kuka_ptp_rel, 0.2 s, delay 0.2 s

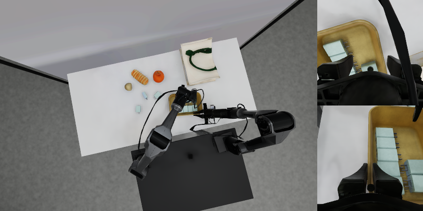R joints -5 121 -26 99 51 -3, 230 -127 63, 12 78 -61, 99 -11 5, 8. L joints -43 140 -115 -2 65 71, 369 -40 96, 5 -10 -99, 92 -37 8, 71. Camera 291 124 895, 6 -1 -100, -20 -98 -1

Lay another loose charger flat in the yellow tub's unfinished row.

R: GRIP(2.1)
L: PTP_REL {A1 2.41, A2 -0.19, A3 0.27, A4 0.53, A5 0.44, A6 6.72}
L: GRIP(71.8)
